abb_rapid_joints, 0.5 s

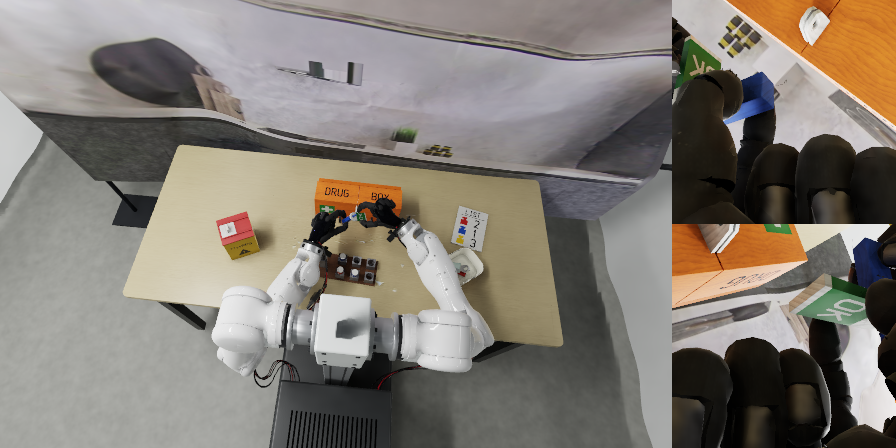R joints -77 -60 59 -82 -35 -34 -8, 461 -30 198, -20 88 -43, -93 -31 -21, 25, tips -38 -145 185, -22 -176 185, -25 -129 97, -21 -133 86, 2 -125 79. L joints 100 -78 -65 -94 46 -7 24, 451 16 183, 36 -92 -14, 93 34 15, 10, tips -27 138 198, -10 152 189, -20 121 109, -9 124 99, -1 122 84. Camera -181 10 1372, 46 3 -89, 10 -100 1
T_ROB_R: MoveAbsJ [-76.6,-59.9,59.5,-82.3,-35.4,-33.6,-8.2], vmax, fine, tool0;
T_ROB_R: g_MoveTo 25.4;
T_ROB_R: Set_thumb [-38.2,-145.3,185.3];
T_ROB_R: Set_index [-22.2,-175.7,185.2];
T_ROB_R: Set_middle [-25.3,-128.8,97.5];
T_ROB_R: Set_ring [-20.9,-133.5,86.5];
T_ROB_R: Set_little [1.9,-124.7,79.1];
T_ROB_L: MoveAbsJ [99.7,-77.8,-65.2,-93.7,46.4,-6.6,24.4], vmax, fine, tool0;
T_ROB_L: g_MoveTo 9.7;
T_ROB_L: Set_thumb [-26.6,138.3,198.0];
T_ROB_L: Set_index [-10.0,151.9,188.8];
T_ROB_L: Set_middle [-20.4,121.2,109.5];
T_ROB_L: Set_ring [-8.7,123.6,99.1];
T_ROB_L: Set_little [-0.5,121.6,84.2];

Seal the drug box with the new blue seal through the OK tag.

T_ROB_R: MoveAbsJ [-76.6,-59.9,59.5,-82.3,-35.5,-33.6,-8.3], vmax, fine, tool0;
T_ROB_R: g_MoveTo 44.1;
T_ROB_R: Set_thumb [-47.7,-137.8,187.0];
T_ROB_R: Set_index [-29.6,-186.3,189.1];
T_ROB_R: Set_middle [-25.4,-128.9,97.4];
T_ROB_R: Set_little [2.1,-124.6,79.3];
T_ROB_L: g_MoveTo 0.0;
T_ROB_L: Set_thumb [-26.7,138.3,198.0];
T_ROB_L: Set_index [-10.1,152.1,188.8];
T_ROB_L: Set_ring [-8.7,123.6,99.0];
